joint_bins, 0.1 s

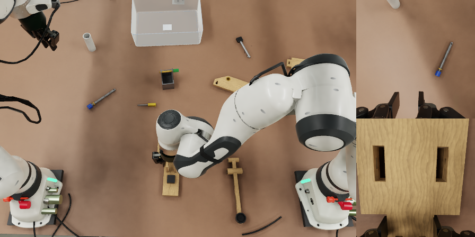R joints 73 29 6 -122 4 150 75, 89 23 19, -7 -1 -100, 0 -100 1, 61. L joints -41 -25 25 -136 12 114 5, 426 446 332, 0 -1 -100, -42 -91 1, 30. Camera -239 -15 1154, 42 1 -91, 0 -100 -1

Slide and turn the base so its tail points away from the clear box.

127 127 128 126 128 129 125 62 128 128 128 128 128 128 128 85
